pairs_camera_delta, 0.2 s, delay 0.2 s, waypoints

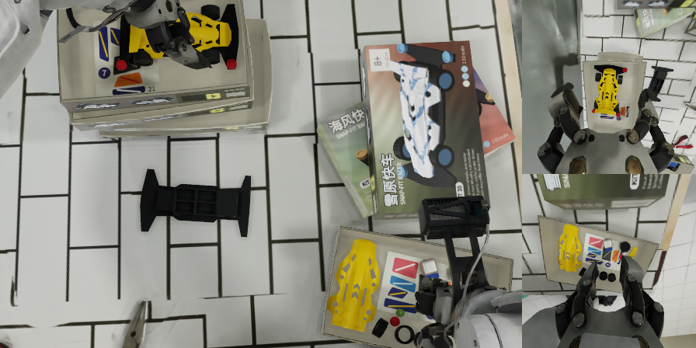R 223 134 853, -2 -12 99, 100 -7 1, 39. L -73 -180 797, 44 5 90, 12 99 -12, 106. Camera 940, 0 -22 -97

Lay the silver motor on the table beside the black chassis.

R: position x=-4 y=-1 z=+17 rotation rx=+0.1 ry=+0.0 rz=+0.0 grip=-1 | L: position x=-1 y=+0 z=+0 rotation rx=-0.3 ry=-0.1 rz=-0.4 grip=-1
